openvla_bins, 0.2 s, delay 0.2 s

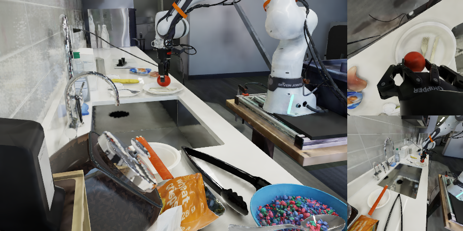R -49 -194 1471, 1 94 35, -24 34 -91, 68. Camera 553, 0 -94 -35

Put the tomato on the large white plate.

128 128 128 128 128 128 83
